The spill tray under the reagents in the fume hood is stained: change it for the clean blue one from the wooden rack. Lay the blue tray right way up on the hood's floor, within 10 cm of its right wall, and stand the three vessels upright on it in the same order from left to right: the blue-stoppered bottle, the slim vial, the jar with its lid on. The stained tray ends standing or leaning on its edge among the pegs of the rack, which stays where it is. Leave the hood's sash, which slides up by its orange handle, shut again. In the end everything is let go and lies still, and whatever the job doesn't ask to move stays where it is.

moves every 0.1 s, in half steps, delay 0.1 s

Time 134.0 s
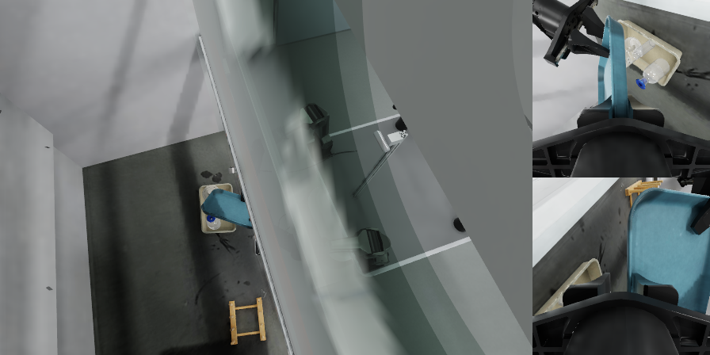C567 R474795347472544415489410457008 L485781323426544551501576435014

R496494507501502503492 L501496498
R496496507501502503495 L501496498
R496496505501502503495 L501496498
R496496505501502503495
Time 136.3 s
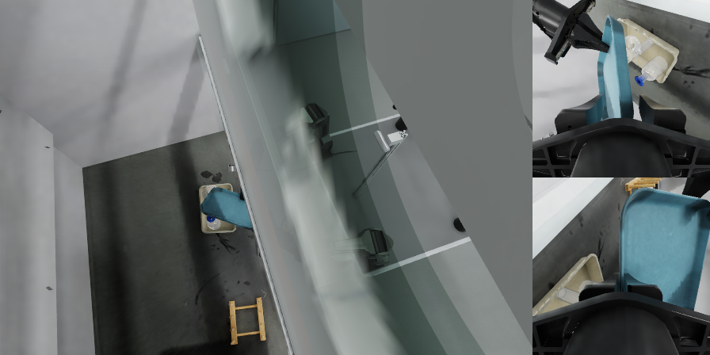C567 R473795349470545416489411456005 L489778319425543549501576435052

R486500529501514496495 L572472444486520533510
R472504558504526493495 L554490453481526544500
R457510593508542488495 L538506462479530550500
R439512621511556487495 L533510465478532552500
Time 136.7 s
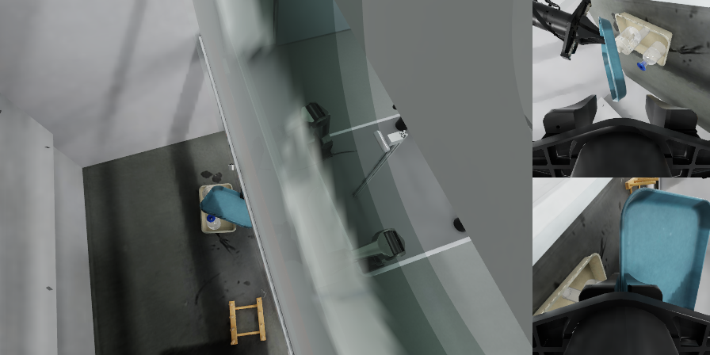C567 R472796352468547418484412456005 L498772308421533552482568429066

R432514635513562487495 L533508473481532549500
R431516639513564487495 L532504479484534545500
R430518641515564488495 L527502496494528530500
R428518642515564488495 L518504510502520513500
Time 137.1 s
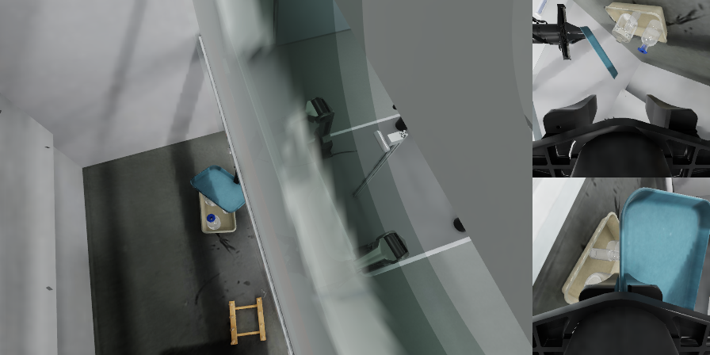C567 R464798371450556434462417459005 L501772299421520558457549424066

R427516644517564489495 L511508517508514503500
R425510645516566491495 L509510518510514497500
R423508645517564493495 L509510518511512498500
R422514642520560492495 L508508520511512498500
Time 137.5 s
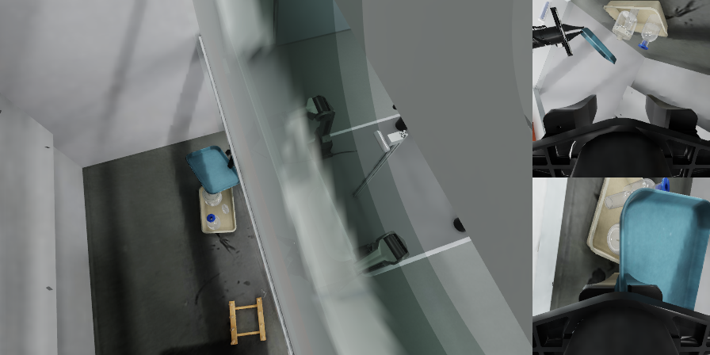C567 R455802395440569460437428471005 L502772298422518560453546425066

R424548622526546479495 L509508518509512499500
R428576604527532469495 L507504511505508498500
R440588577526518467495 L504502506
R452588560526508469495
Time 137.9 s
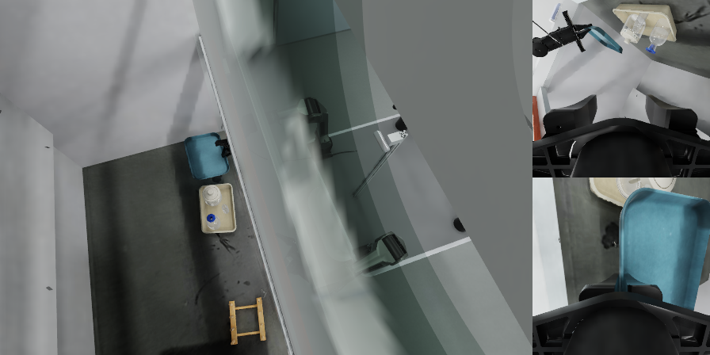C567 R447811408447582478421443479005 L503773300424516563450548428066

R465552541520504484495
R474518531515502499495
R478492528512502508495
R478484526510502514495
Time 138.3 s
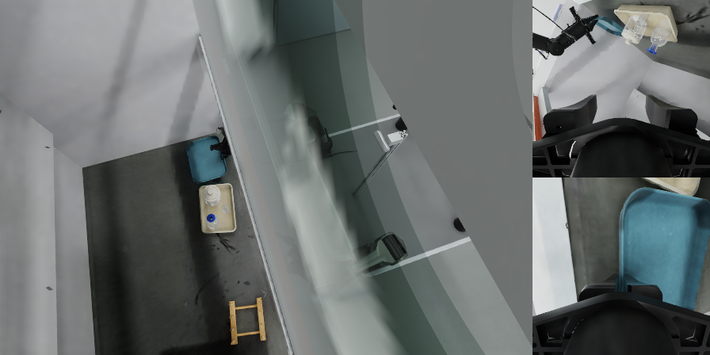C567 R445822411461591483412458477005 L503773301425516564450549429066

R478486526511502512495
R480490527511502512495
R481490523509502511495
R484490516505502510495
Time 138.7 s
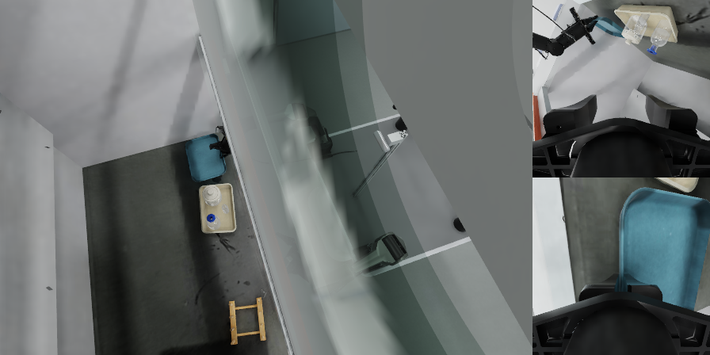C567 R443821414458590486413456476005 L503773301425516564450549429066

R493492508
R499496502
hold
hold
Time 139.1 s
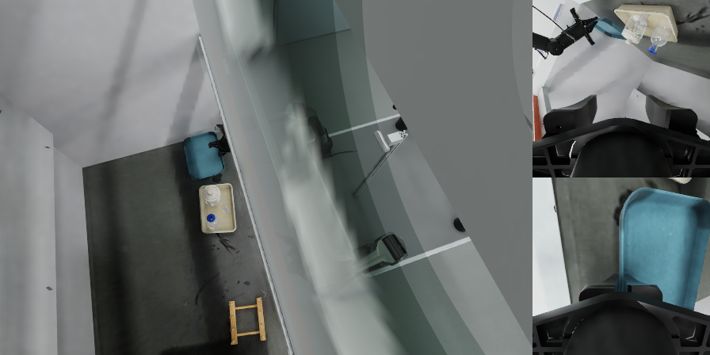C567 R442820415456589488414454476005 L503773301425516564450549429066

hold
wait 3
R496520501497498501495
R492540504496496505495
R492550504496496505495
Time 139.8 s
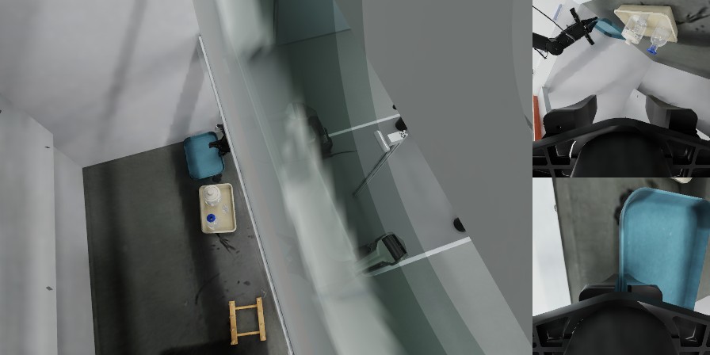C567 R442823415455588487415453475005 L503773301425516564450549429066

R495552502
R496548499
R496550499
R496538499
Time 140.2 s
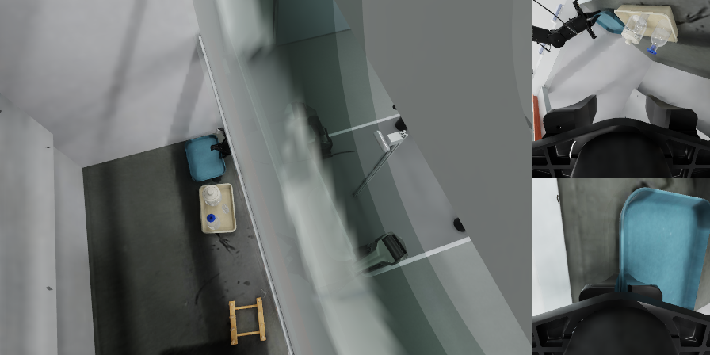C567 R442829416454587486416452475005 L503773301425516564450549429066

R496526499
R498514499
R498508499
R498508499
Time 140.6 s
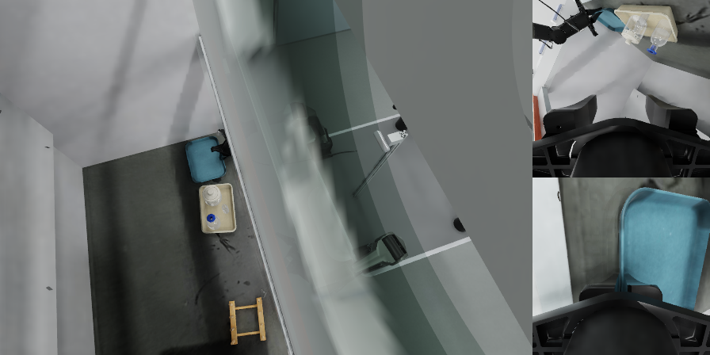C567 R442832416453587486416451475005 L503773301425516564450549429066

R500508500
R500504500
hold
R502504501
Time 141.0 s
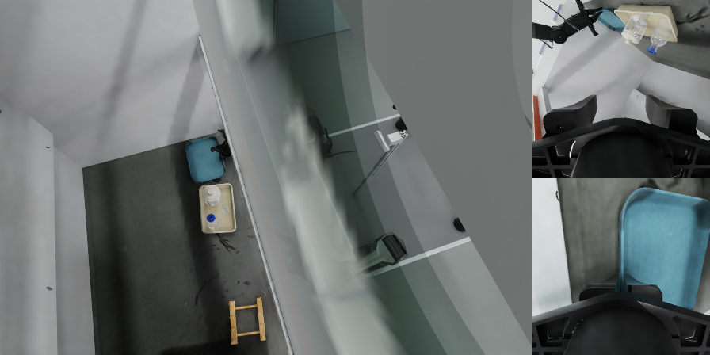C567 R441832416453587485416451475005 L503773301425516564450549429066

R502504501
R502504501
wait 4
R500502500500502500521
R500502500500500500521
R502504501499500497515
R511512499500500494500
R511512499500500494500
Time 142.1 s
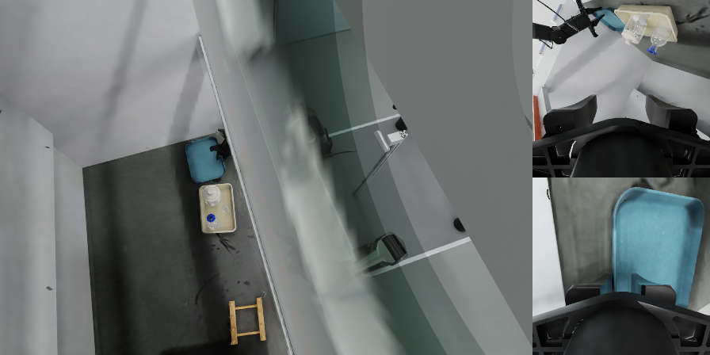C567 R440831416451586485418449476024 L503773301425516564450549429066

R510512501502500494500
R511512499500500494500
R528482503502500494500
R546452507501498496500
R549440485512480508523
R535430459521464524523
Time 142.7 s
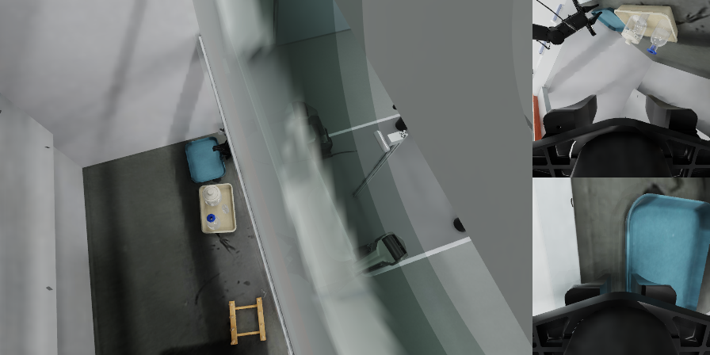C567 R446830416456589485415454475030 L503773301425516564450549429066

R518434436527450537512
R510446421530444542500
R503452417531442545500
R501454418531442546500
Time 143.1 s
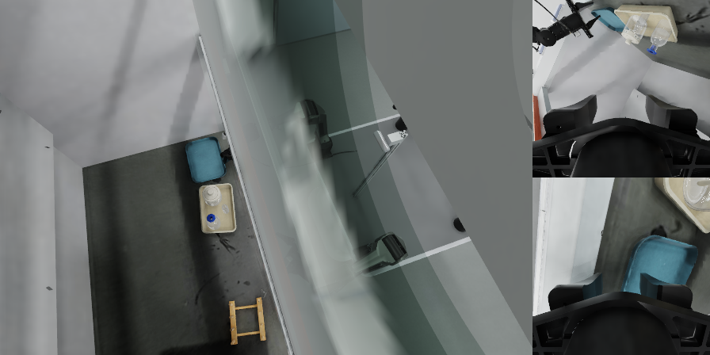C567 R453825408451586485430451448047 L503773301425516564450549429066

R499450417531442546500
R499448417528442548500
R500448415528442548500
R500448413526440547500
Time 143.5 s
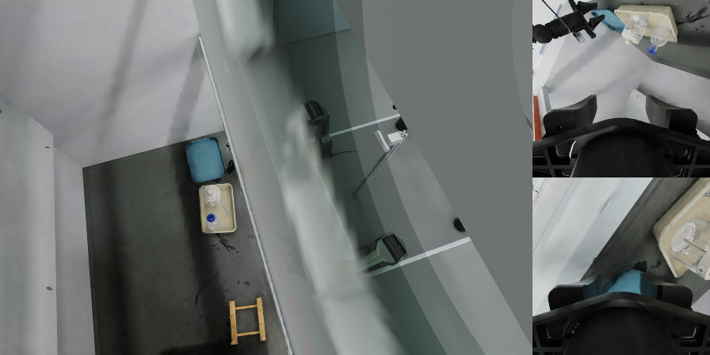C567 R456823396443580482459453422047 L503773301425516564450549429066

R501446411526440547500
R501444410526440547500
R502442408525440549500
R505442406525440549500
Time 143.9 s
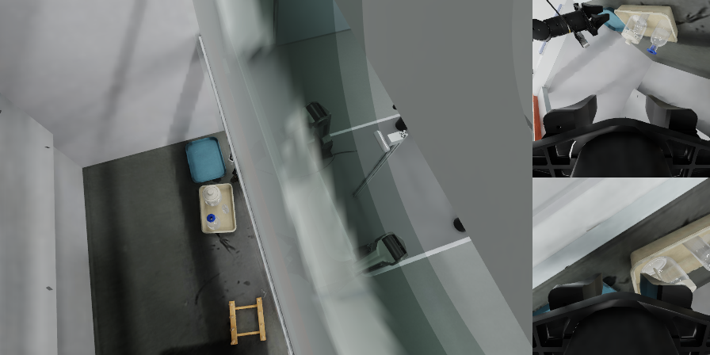C567 R458821384438574475494464407047 L503773301425516564450549429066

R505442406524440548500
R507442405524440546500
R505442405524440546500
R505440400520440545500
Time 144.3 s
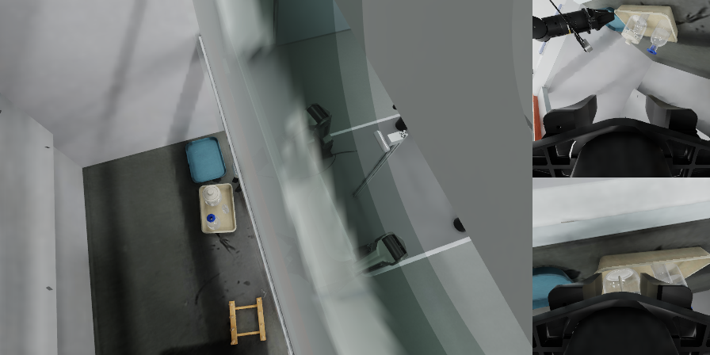C567 R462818371437569465535485407047 L503773301425516564450549429066

R487454402514450541500
R470468409507462536500
R468470434497478527500
R475462456493488521500
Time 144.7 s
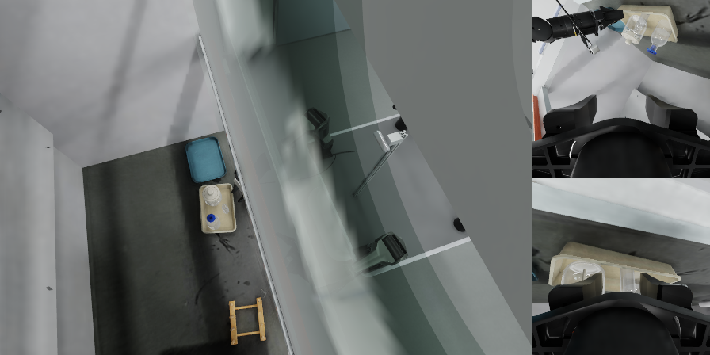C567 R461820360439567458557500418047 L503773301425516564450549429066

R481450470487496519500
R483444475485498518500
R483446475485498518500
R482446477485498518500
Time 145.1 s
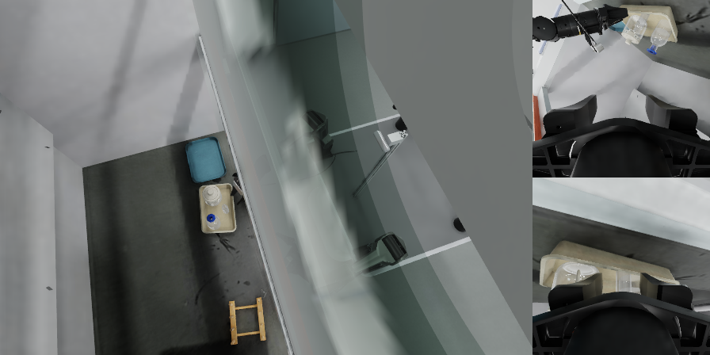C567 R461820359439566457559501419047 L503773301425516564450549429066

R486452480488498515500
R492464487492500510500
R496476492496500507500
R499486497
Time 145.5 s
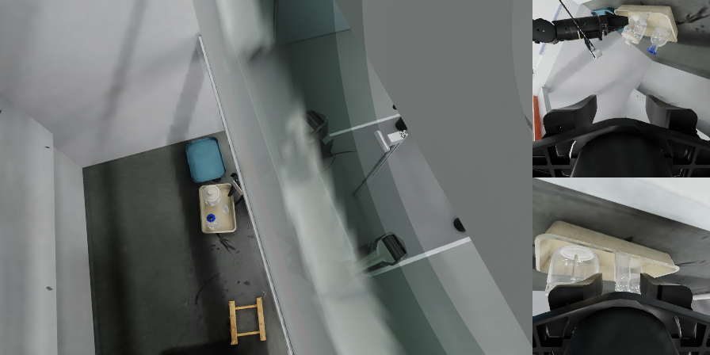C567 R459815356436561454559501419047 L503773301425516564450549429066

R498492499
hold
hold
hold
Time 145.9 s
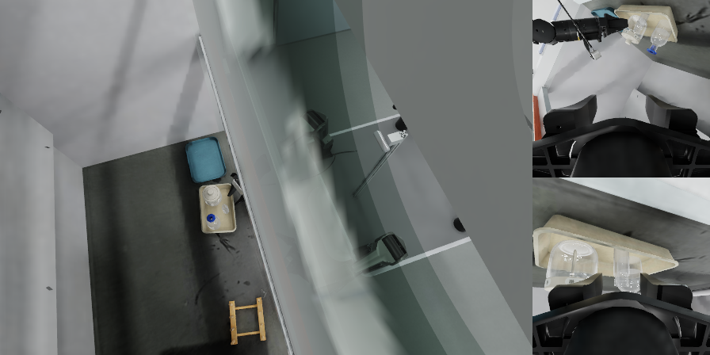C567 R458814356435560453559501419047 L503773301425516564450549429066

R482510490
R466518476
R456532468
R458548469
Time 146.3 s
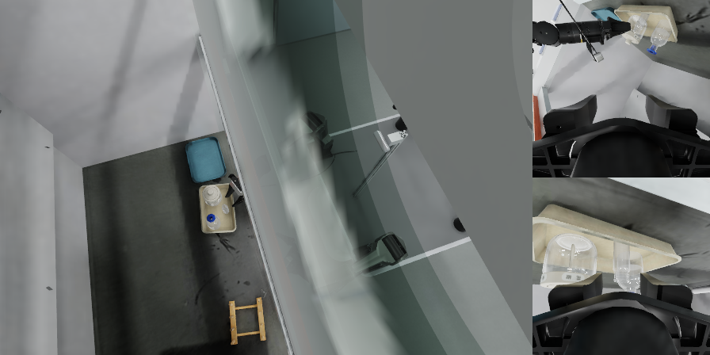C567 R455814353434558453559501419047 L503773301425516564450549429066

R462552470
R464550471
R476532479
R489516490
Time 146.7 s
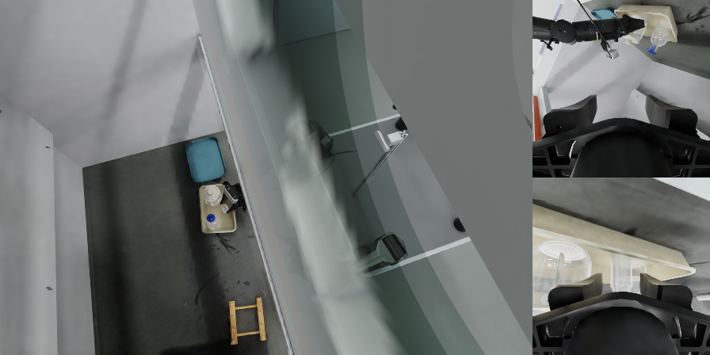C567 R449822349435560453559501419047 L503773301425516564450549429066

R497502497
hold
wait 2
R499498497498500499495
R501500498498500499495
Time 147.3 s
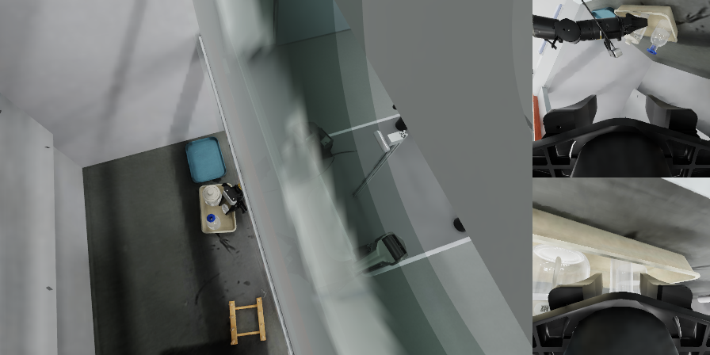C567 R448823348435560453559501419046 L503773301425516564450549429066

R500500500498500499490
R500502500500500500490
R499504502501500498490
R499504502501500498490
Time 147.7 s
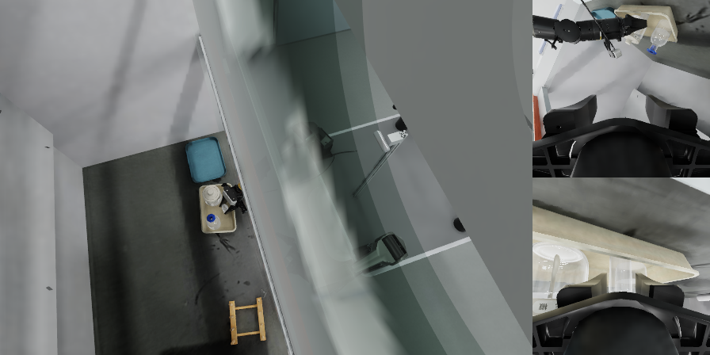C567 R448822347435560453559501419034 L503773301425516564450549429066

R499502502500500500490
R499502502500500500490
R499502502500500500490
R499502502500500500495
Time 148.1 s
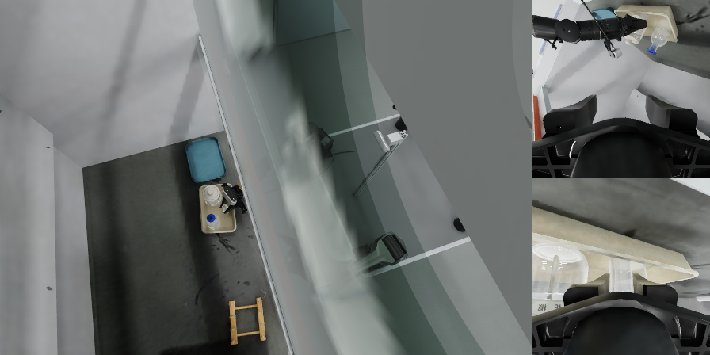C567 R448823347435560453559501420026 L503773301425516564450549429066

R499502502500500500495
R499466502500502500495
R499432502500502500505
R499388502
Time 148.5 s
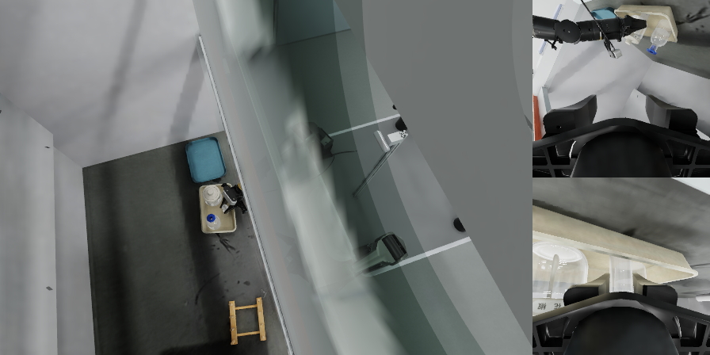C567 R448821347436560453559500419026 L503773301425516564450549429066

R501354503
R490354528500504500500
R478370552502510501500
R456418591503518499500
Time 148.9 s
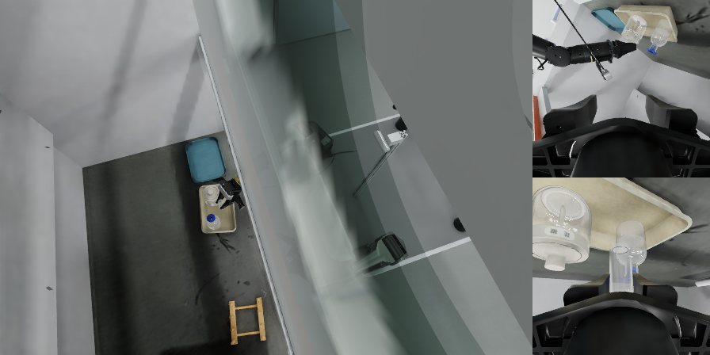C567 R445798349434559454558500418026 L503773301425516564450549429066

R440456615503524499500
R431484628503526499500
R427488633503526499500
R426488629500526500500
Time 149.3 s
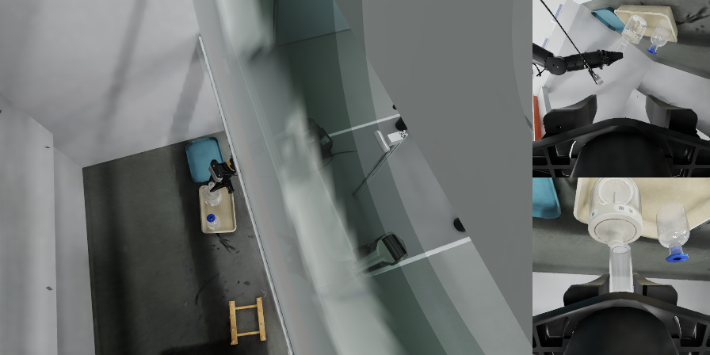C567 R434794369429560464545500411026 L503773301425516564450549429066

R427492627500526500500
R427502625500526500500
R429508626501526498500
R431516620501526498500
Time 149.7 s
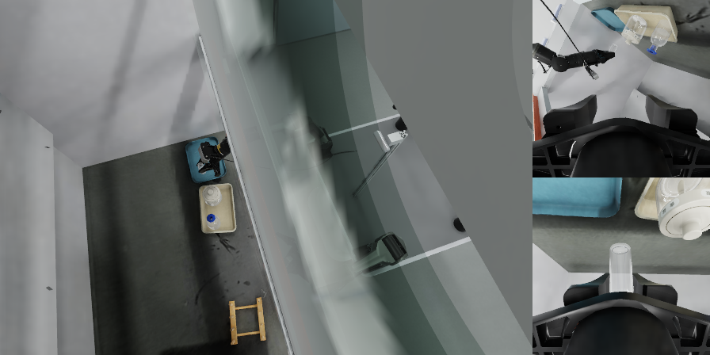C567 R420794390423559475531500405026 L503773301425516564450549429066

R434520617501524498500
R454540586501518498500
R472558558501512498500
R487570525
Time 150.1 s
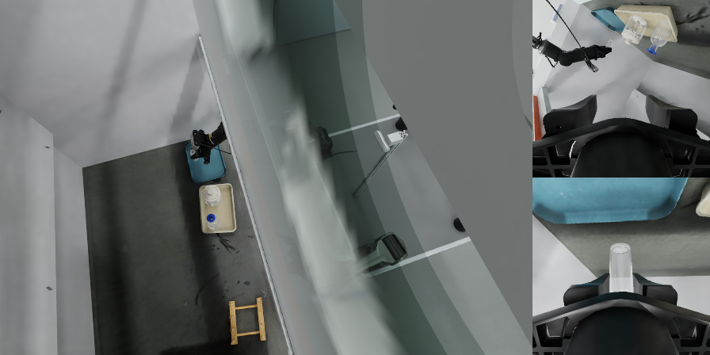C567 R412800406422561484520500402026 L503773301425516564450549429066

R496576507
R500572500
R500562500500500506500
R500536500499500508500
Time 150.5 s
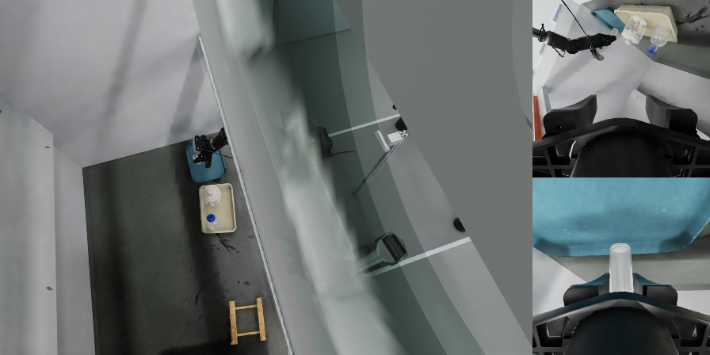C567 R412818408423563485519500402026 L503773301425516564450549429066

R501516498500500506500
R501504498
R501502498
R501506498
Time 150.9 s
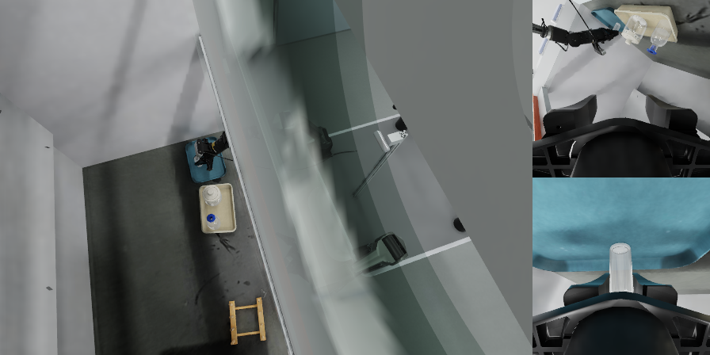C567 R412822408422561485519500402026 L503773301425516564450549429066

R501510498
R501506498
R503506499
R504506499
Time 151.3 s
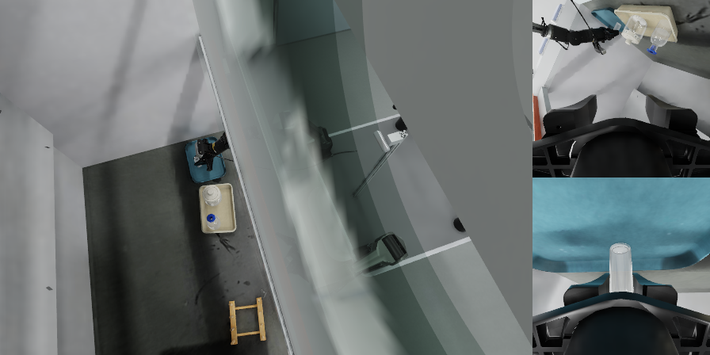C567 R411822408421560485519500402026 L503773301425516564450549429066

R504506499
R505506498
R504506499
R504506499
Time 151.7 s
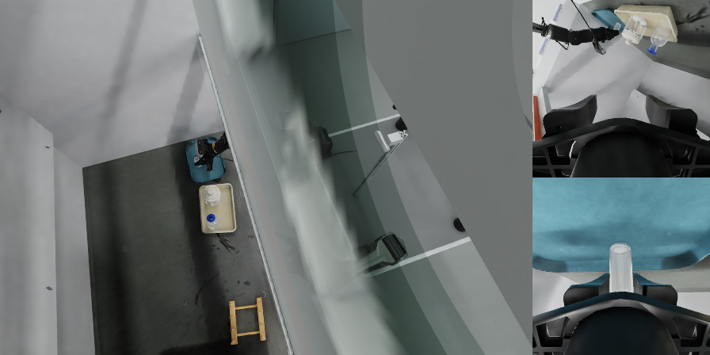C567 R411822408421559485519500402026 L503773301425516564450549429066

R505506498
R504506499
R504506499
R504506499
